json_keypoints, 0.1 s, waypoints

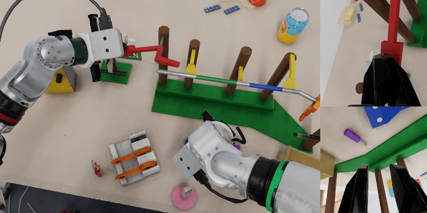R 309 -133 119, 45 -20 -87, 61 78 13, 25. L 432 104 198, 68 -52 -53, -72 -33 -60, 0. Camera 75 -59 662, 45 10 -89, 22 -97 0
{"right": {"points": [255.9, -109.1, 223.8, 295.7, -151.0, 116.3, 323.1, -115.8, 122.1]}, "left": {"points": [350.6, 166.0, 261.3, 424.5, 100.7, 192.1, 439.0, 107.4, 204.2]}}

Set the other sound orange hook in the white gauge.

{"right": {"points": [254.6, -144.4, 218.7, 312.7, -197.5, 125.2, 337.7, -158.9, 130.3]}, "left": {"points": [351.1, 167.2, 260.7, 424.6, 101.0, 192.0, 439.1, 107.6, 204.1]}}
